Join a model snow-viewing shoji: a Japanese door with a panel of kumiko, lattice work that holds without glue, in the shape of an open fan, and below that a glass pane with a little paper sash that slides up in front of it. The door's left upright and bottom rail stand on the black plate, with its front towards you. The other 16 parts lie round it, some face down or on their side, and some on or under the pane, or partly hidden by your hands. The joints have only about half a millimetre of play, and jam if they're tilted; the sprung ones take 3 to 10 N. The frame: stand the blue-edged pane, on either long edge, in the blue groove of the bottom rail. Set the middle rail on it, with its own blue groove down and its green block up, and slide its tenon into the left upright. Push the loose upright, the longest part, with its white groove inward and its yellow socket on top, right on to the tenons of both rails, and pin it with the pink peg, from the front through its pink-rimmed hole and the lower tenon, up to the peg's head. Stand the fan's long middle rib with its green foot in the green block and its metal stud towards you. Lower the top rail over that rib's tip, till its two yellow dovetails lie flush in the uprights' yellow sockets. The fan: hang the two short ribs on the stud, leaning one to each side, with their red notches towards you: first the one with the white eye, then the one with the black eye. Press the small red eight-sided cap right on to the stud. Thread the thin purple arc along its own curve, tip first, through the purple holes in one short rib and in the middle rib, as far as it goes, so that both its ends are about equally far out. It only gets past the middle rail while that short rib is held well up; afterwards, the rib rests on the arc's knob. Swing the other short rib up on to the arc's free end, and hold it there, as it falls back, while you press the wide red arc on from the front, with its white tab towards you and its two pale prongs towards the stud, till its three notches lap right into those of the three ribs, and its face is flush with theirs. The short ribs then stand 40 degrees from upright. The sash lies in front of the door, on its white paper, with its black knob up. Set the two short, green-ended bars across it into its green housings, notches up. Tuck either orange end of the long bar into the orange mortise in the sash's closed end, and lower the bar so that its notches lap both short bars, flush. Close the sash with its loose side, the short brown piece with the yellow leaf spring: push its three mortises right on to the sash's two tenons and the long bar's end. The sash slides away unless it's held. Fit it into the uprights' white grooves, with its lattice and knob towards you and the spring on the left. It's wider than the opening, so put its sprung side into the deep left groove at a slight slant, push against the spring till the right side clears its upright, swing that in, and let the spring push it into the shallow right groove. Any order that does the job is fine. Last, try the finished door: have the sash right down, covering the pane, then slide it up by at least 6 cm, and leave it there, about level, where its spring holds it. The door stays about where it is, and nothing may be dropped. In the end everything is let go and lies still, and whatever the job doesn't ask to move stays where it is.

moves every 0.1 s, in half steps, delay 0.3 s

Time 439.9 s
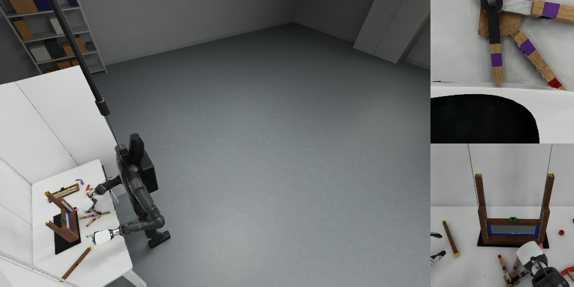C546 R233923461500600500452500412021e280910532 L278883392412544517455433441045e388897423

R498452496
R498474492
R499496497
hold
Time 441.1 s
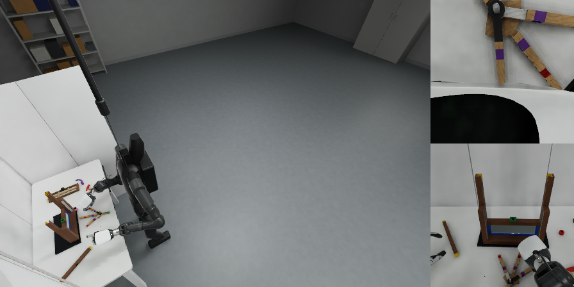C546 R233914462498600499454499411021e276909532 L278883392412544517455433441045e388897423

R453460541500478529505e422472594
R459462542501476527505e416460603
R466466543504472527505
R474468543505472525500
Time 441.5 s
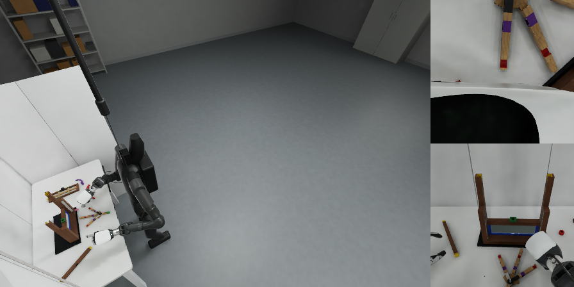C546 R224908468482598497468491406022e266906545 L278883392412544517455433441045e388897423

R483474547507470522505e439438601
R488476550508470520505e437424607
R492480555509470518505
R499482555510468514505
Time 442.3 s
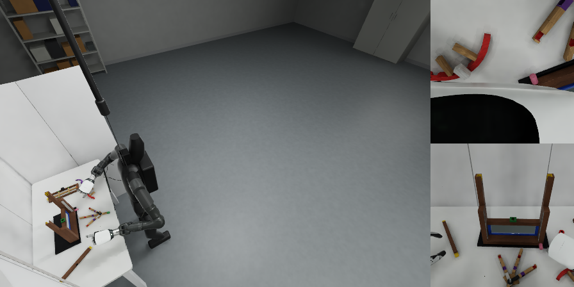C546 R220898485463592489513494401025e247882582 L278883392412544517455433441045e388897423

R507508565509482494500e504410563
R501508566504484491506e505406557
R504510573501480484506
R497510561502488489505
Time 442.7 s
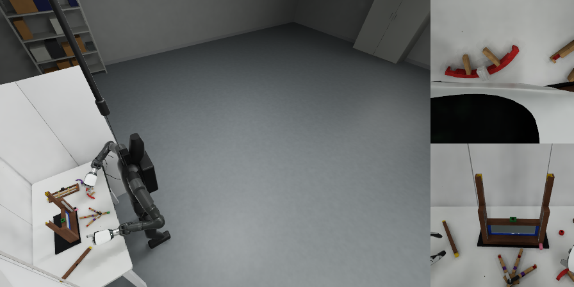C546 R224898498468594487532497405027e246864599 L278883392412544517455433441045e388897423

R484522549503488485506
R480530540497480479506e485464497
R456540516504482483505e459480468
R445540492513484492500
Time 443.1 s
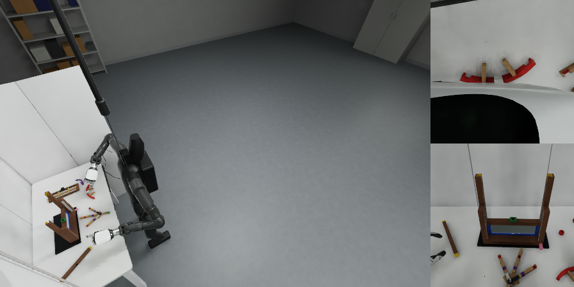C546 R225899508479596481544492411029e246852605 L278883392412544517455433441045e388897423

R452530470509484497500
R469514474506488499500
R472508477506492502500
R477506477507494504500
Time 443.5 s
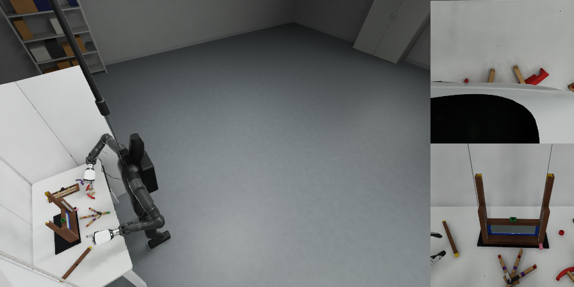C546 R218907509492598484553490416030e240848599 L278883392412544517455433441045e388897423

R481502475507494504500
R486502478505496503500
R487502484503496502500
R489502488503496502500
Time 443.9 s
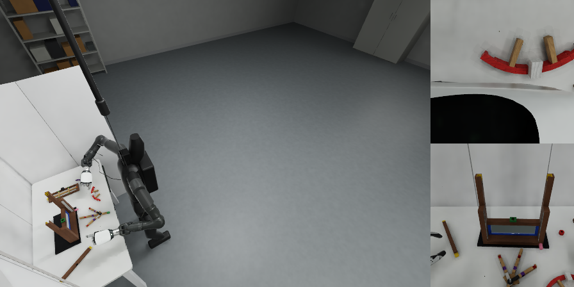C546 R213908505491599488556495418030e233846592 L278883392412544517455433441045e388897423

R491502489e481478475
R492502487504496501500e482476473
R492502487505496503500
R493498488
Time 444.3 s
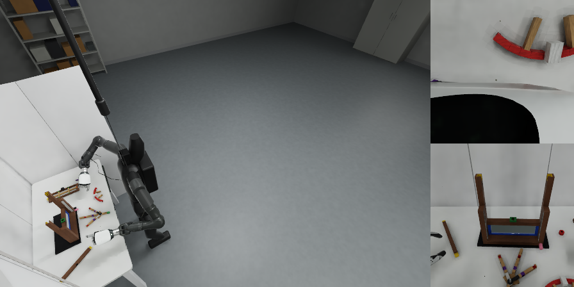C546 R211909503490599490558497418031e230844587 L278883392412544517455433441045e388897423

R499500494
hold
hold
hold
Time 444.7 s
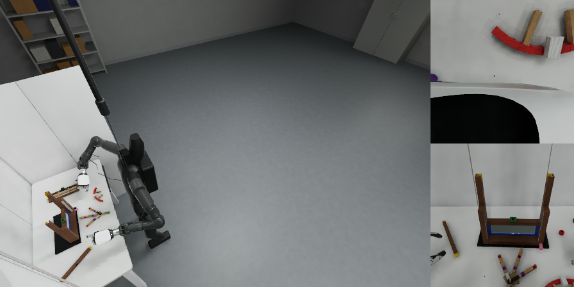C546 R209909501489599491559500419031e228841585 L278883392412544517455433441045e388897423

R521476483499496502500
R541450467498494503500
R567426461496492502500
R577418465496494502500e500442507
R565442479497494501500e499446502
R543470493
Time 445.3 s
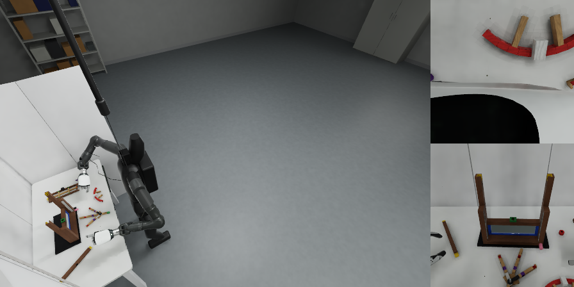C546 R216903497489599492560500420031e228838585 L278883392412544517455433441045e388897423

R525488502
R519492503
R516492501501500498500e499474494
R514492500e497470491
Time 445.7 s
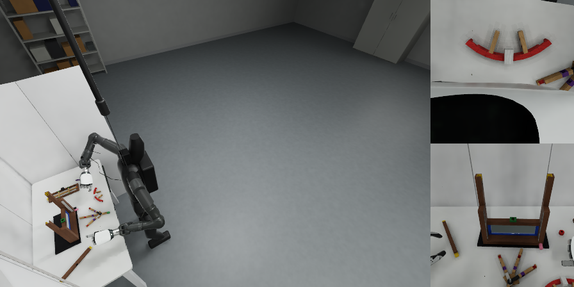C546 R226895494489599491562500422031e228831585 L278883392412544517455433441045e388897423

R514492500
R514490500
R512494501
R504496501e498486496
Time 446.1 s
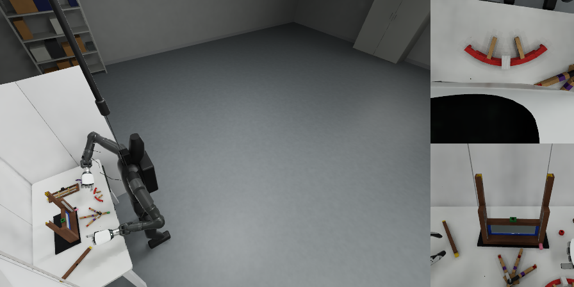C546 R229894494490599491562500422031e227828585 L278883392412544517455433441045e388897423

Re499486494
hold
hold
hold
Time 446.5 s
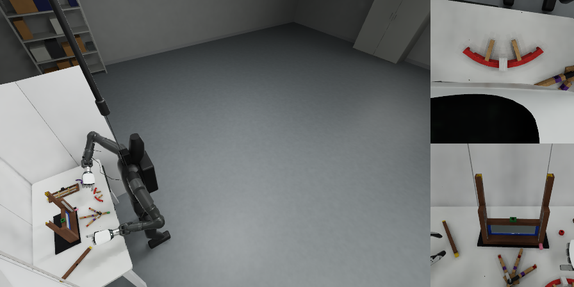C546 R230894494489599492562500422031e227827584 L278883392412544517455433441045e388897423

hold
hold
hold
hold
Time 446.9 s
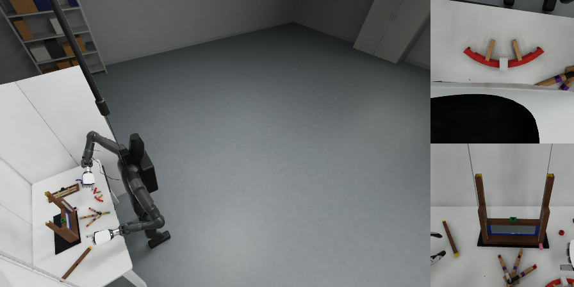C546 R230894494489599491562500422031e227826584 L278883392412544517455433441045e388897423

hold
R502524501
R501548498
R503566502
R503572502
R503568502
R503562502
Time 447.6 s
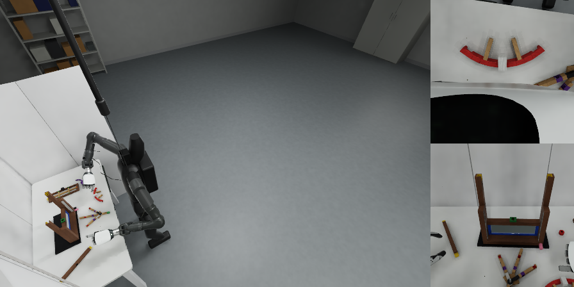C546 R230899493489599490562499422031e226829583 L278883392412544517455433441045e388897423

R503546502e492520483
R502538501504500498500e494516484
R502534501
R498530499
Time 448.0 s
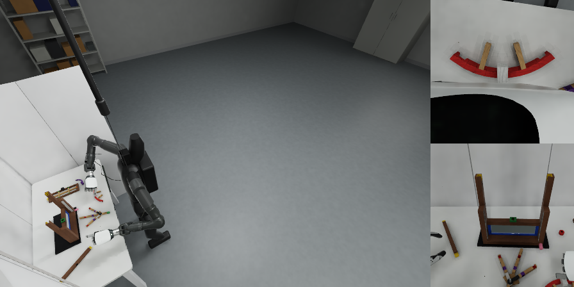C546 R230909493490599490562499421031e225835580 L278883392412544517455433441045e388897423

R502526501
R500522500
R503520499
R502518501
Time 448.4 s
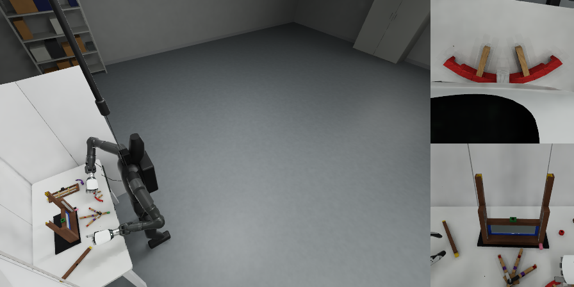C546 R230914493490599492562500421031e224838578 L278883392412544517455433441045e388897423

R501518498500498500493
R499518497500498500493
R499514497
R500510500
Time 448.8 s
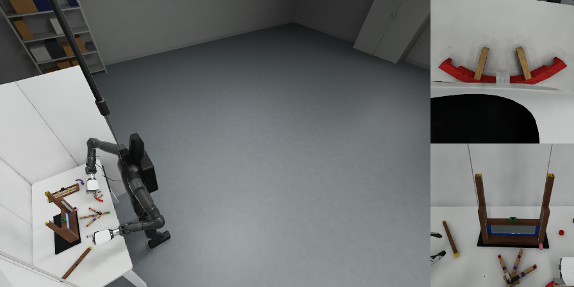C546 R230917493490599491562499421031e224840577 L278883392412544517455433441045e388897423

R502506501
R502506501
R502506501
R502506501502498501472
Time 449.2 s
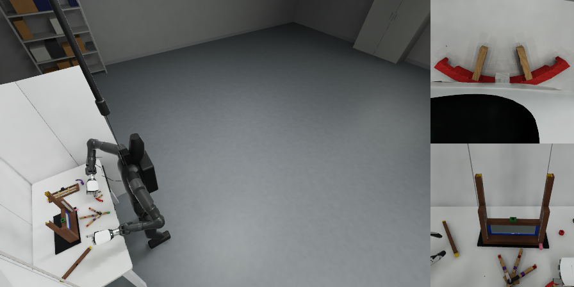C546 R229918492490599491562499422030e224841576 L278883392412544517455433441045e388897423

R502504501502500501472
R502502501500500500487
R502502501500500500487
R502502501500500500487
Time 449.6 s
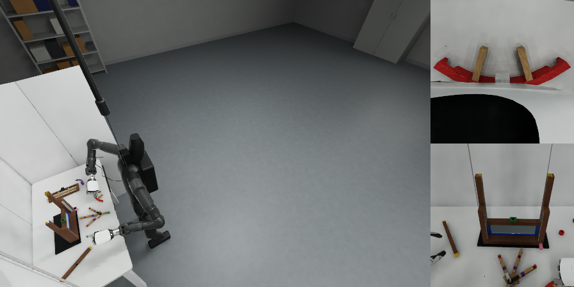C546 R229918492490599491562499422017e224841576 L278883392412544517455433441045e388897423

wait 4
R499486502
R497470501
R493442488501502503490
R485420473498504506490
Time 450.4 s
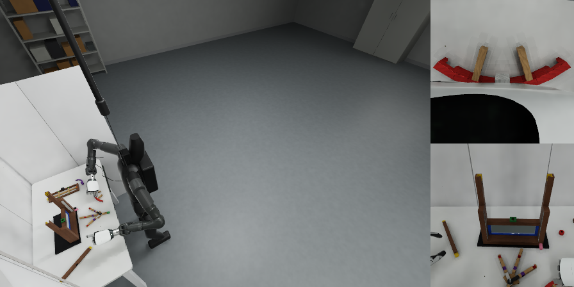C546 R230918492490599491562499422017e224840576 L278883392412544517455433441045e388897423

R478432444493506510490
R475458426492510512490
R479478421493510510490
R487482416494510508490
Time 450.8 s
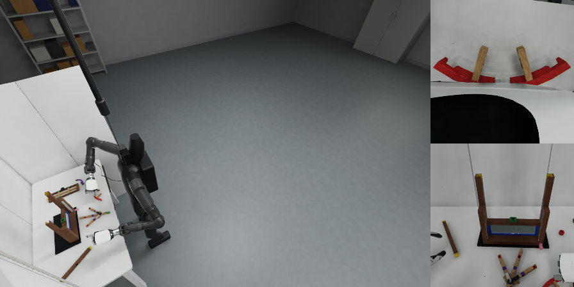C546 R228909490487599493560502420017e223837575 L278883392412544517455433441045e388897423

R488482415496512507490
R490482418494512506490
R493486418493516503490
R495492417496520499490
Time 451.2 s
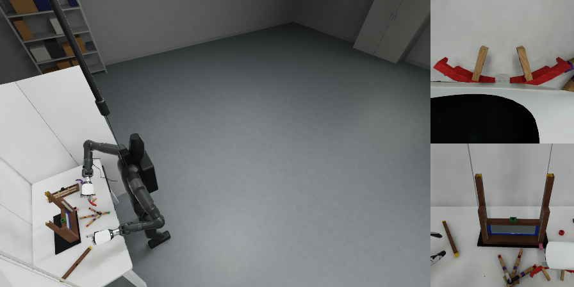C546 R225908476481598494553505415017e221839566 L278883392412544517455433441045e388897423

R502492422494516498490e499542441
R510494425495516497490e504548445
R510498432496520492490
R513502441497518491490
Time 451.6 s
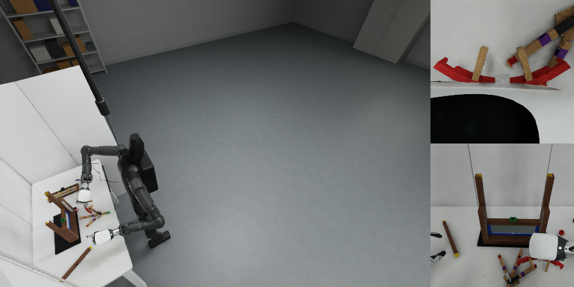C546 R224908461479598494543504410017e219844554 L278883392412544517455433441045e388897423

R511498452497514493490
R510502463498510496490e512544475
R507504471498508496490e514548486
R507508478497508493490
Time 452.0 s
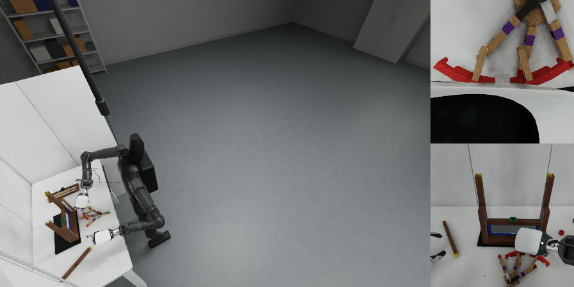C546 R226909451482598496531502405017e220852545 L278883392412544517455433441045e388897423

R504506483499506494490
R503502485498504496490
R501500484498506496490e513534495
R503502485498506496490e516540494
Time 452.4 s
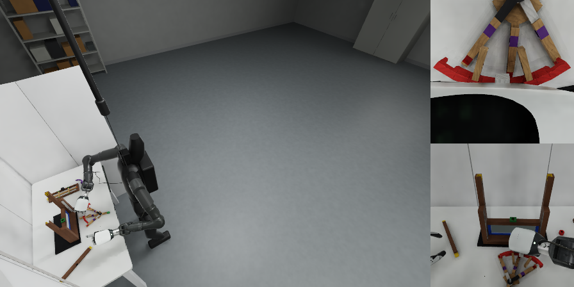C546 R228912447485599497527502404017e223859541 L278883392412544517455433441045e388897423

R506502484498506496490
R502500489
R497494493
R493490496
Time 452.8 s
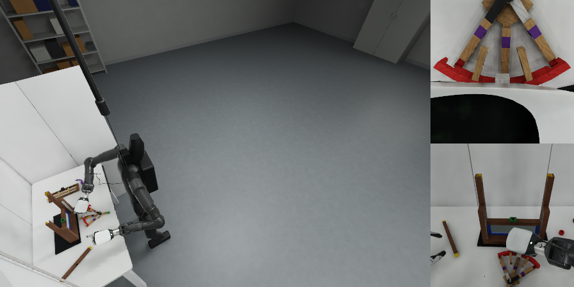C546 R229913445487599498524501403017e224863540 L278883392412544517455433441046e388897423

R493490496
R495490497
R495490497
R495492497
R497494498
hold
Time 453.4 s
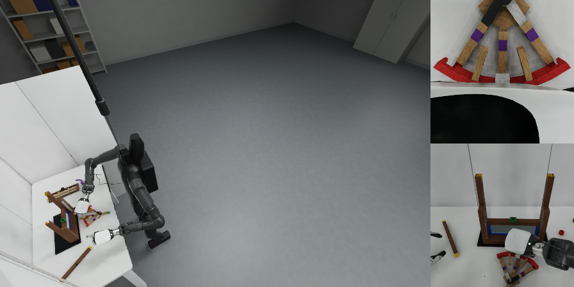C546 R229913445487599498523501403017e225864539 L278883392412544517455433441046e388897423

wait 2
R497498501494498498490
R497498501489498498490
R498500503488498497490
R500508507491496496490e513532528
R498506506491496496490e515534527
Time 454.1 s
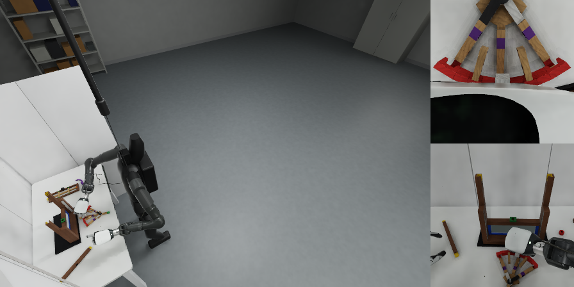C546 R228911444488599493524496403017e225865541 L278883392412544517455433441046e388897423

R499506504487498494490
R502512504493500496490
R505518503
R506514502
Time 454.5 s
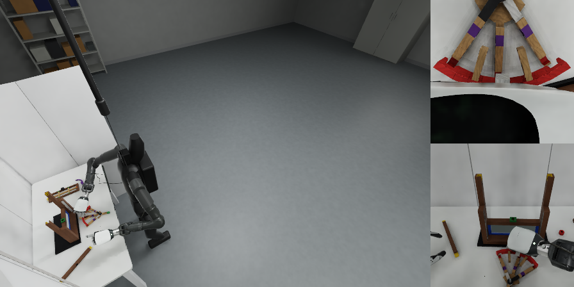C546 R228911444490598484526487404017e227869545 L278883392412544517455433441046e388897423

R507514500
R507516500
R504512501e512522503
R503508502500502500490e513522506
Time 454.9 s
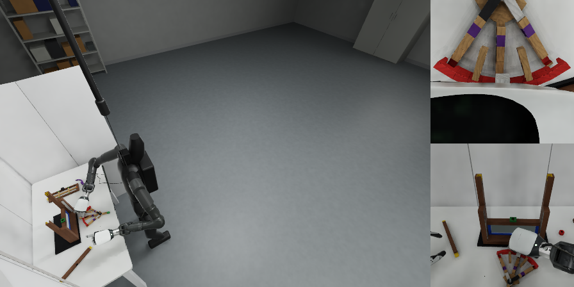C546 R228913445490598484526487404017e228871546 L278883392412544517455433441046e388897423

R503504502
R505504503499504497490
R505502503
R505502503
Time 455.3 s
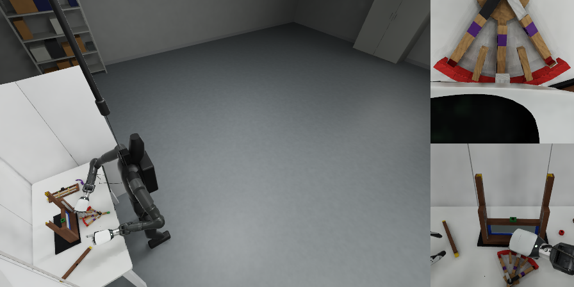C546 R227915445490598484525487404016e229873547 L278883392412544517455433441046e388897423

R506502502
R504504501e507512500
R503504502e507512500
R504504501
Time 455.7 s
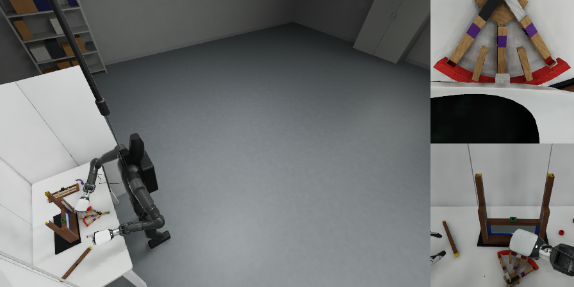C546 R227914445490598484524486404016e229874547 L278883392412544517455433441046e388897423

R506502499
R503502499
hold
hold
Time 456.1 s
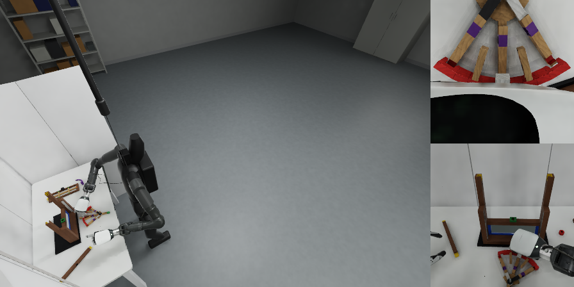C546 R227915445490598484523486404016e230875547 L278883392412544517455433441046e388897423

hold
hold
hold
R503500499503500499490
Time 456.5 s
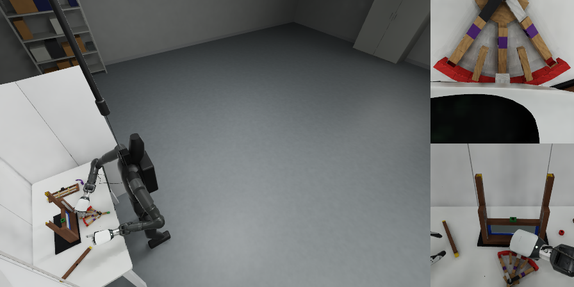C546 R228915445491598484523486404016e230875547 L278883392412544517455433441046e388897423

R506500499506500502490
R507500497507498500490
R508496496506498499490
R505498496509498501490
R502500497512498503490
R503500495512498503490
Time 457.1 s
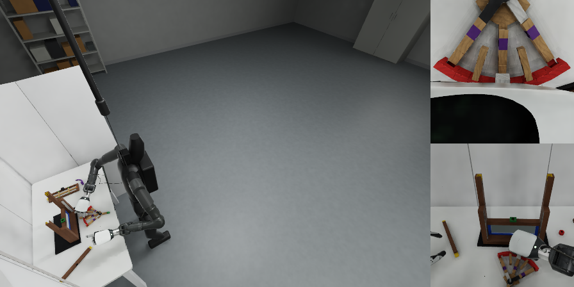C546 R228915446490599488523490403016e230874546 L278883392412544517455433441046e388897423

R503498495512500503490
R503502495506500502490
R505506496
R503508499
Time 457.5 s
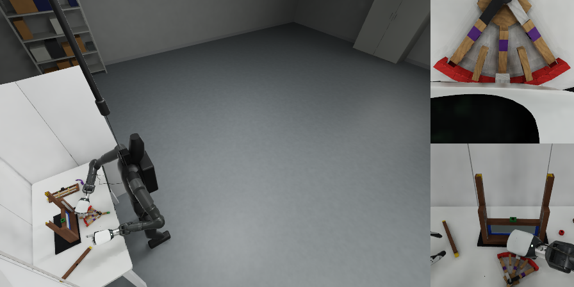C546 R228916445488599496523499403016e229873543 L278883392412544517455433441046e388897423

R502504501
hold
hold
R497504501
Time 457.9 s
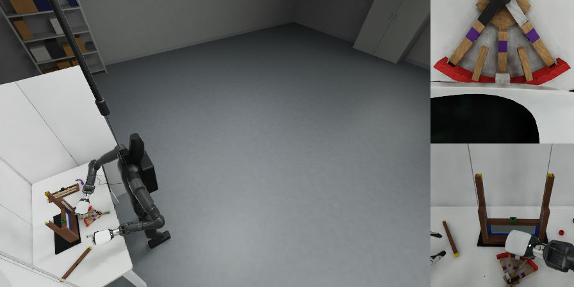C546 R229916445488599496524499403016e229872541 L278883392412544517455433441046e388897423

R497508501500502500490
R497510501
R500514500
R500516500
R502516501
R499510504
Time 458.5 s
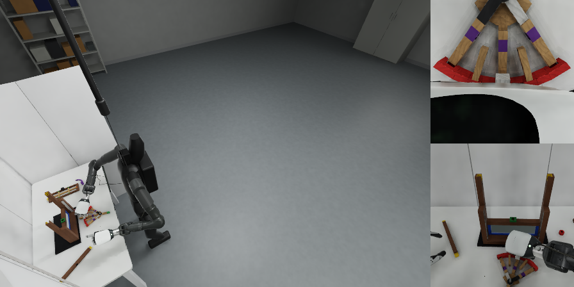C546 R229917445488599496523499403016e229873541 L278883392412544517455433441046e388897423

R499502504
hold
hold
hold
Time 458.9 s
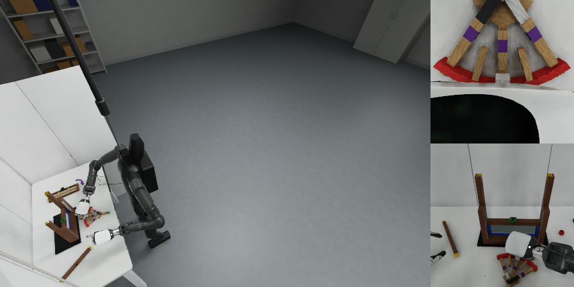C546 R228918444488599496523499403016e229873541 L278883392412544517455433441046e388897423

hold
hold
hold
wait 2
R499502502500500500514
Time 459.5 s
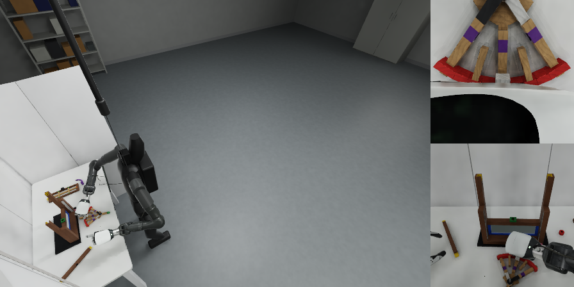C546 R229918445488599496523499403016e229873542 L278883392412544517455433441046e388897423

R499502502500500500505
hold
hold
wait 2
R502498501500500500516
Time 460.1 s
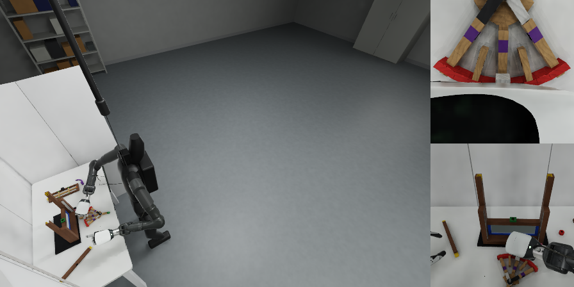C546 R228918445488599496523499403017e229873542 L278883392412544517455433441046e388897423

R504496501500500500516
R503496499500500500510
R501496498500500500505
R503486499
R503476499
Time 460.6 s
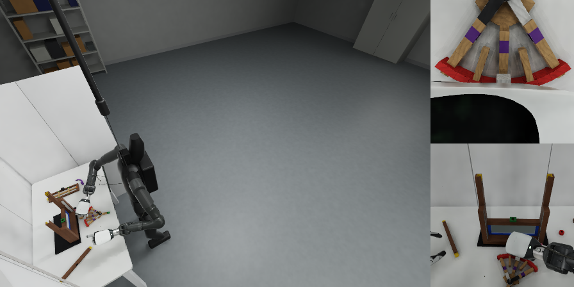C546 R229918445488599496523499403027e229873542 L278883392412544517455433441046e388897423

R504454498
R504438498
R502450494
R497474493
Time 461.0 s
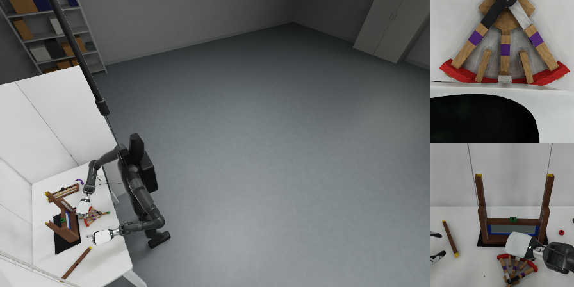C546 R230916446489599498523501403027e228872542 L278883392412544517455433441046e388897423

R498492496
R498496499
hold
R494474527499504494500
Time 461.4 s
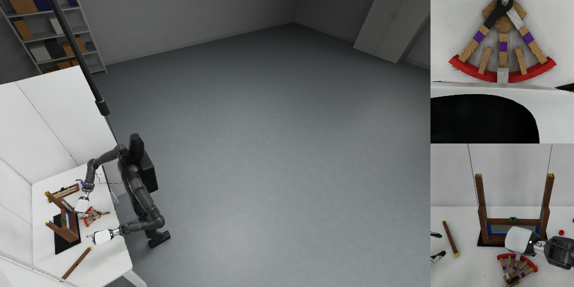C546 R230910445488599497524499403027e227869543 L278883392412544517455433441046e388897423

R486450556499508490500
R482434577497510491505
R486432585497510491505
R496434589497510491506
R500438594497510491505e508478592
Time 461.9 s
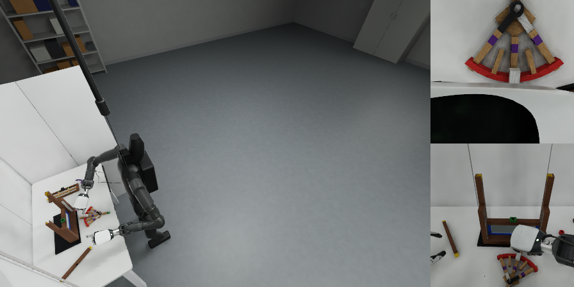C546 R229903454494600498519499402027e225865550 L278883392412544517455433441046e388897423

R503450584495512489506e515490585
R502460576495514489506
R502470564496512488505
R491478552494518484506
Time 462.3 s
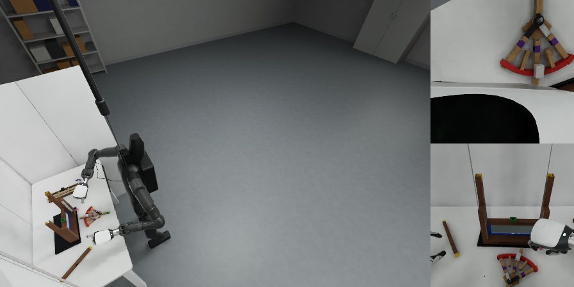C546 R229891471502600496512495401030e225859566 L278883392412544517455433441046e388897423

R483484544491524482506e525514548
R473492525489526481506e526530532
R467500514488526478505
R457508503490528476505
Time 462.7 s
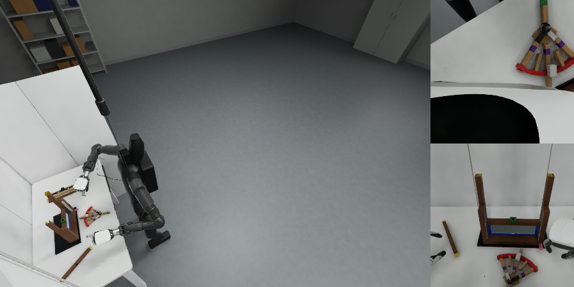C546 R228887482512599491500491400032e228858577 L278883392412544517455433441046e388897423

R450508495488528478505
R446512490487528479505e516550487
R443514488487528479505e519558479
R440520489488528478505
